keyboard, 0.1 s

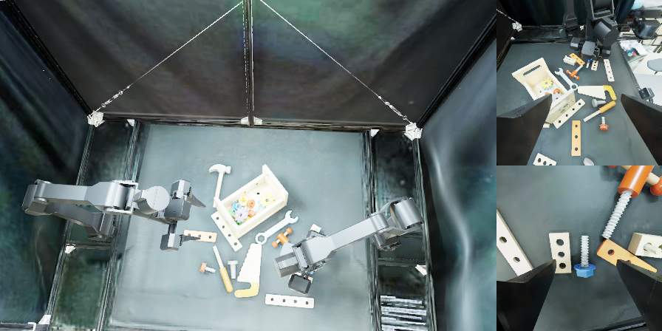R 145 1325 201, 1 100 1, 40 -1 92, 76. L -166 1085 282, 76 64 -8, -11 0 -99, 86. Camera 1373, -3 92 38, 100 3 0

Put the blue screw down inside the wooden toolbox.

R> d1 f3 x8
